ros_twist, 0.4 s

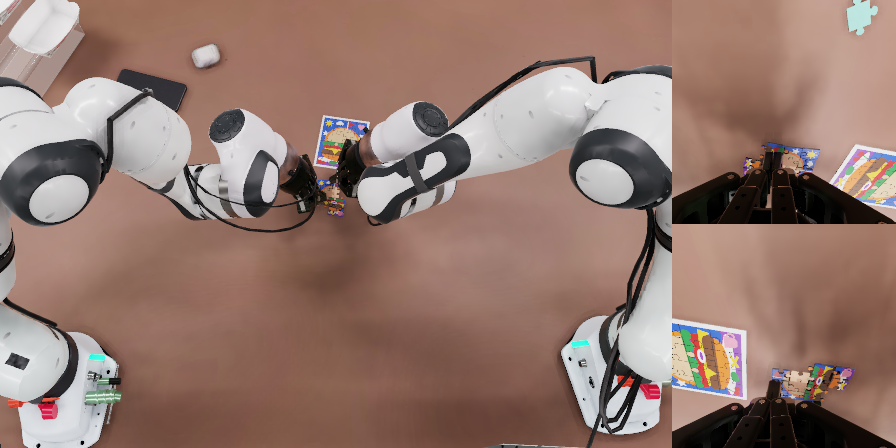R 382 -3 28, 10 42 -90, -99 2 -10, 0. L 345 32 23, 0 -41 -91, 100 3 -1, 0. Camera -187 17 1302, 34 -1 -94, -3 -100 0

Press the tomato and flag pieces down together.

right_twist: {linear: {x: -0.008, y: -0.004, z: -0.018}, angular: {x: 0.00, y: 0.01, z: 0.00}}
right_gripper: {position: 0.000}
left_twist: {linear: {x: -0.005, y: 0.006, z: -0.018}, angular: {x: 0.00, y: 0.00, z: 0.00}}
left_gripper: {position: 0.000}
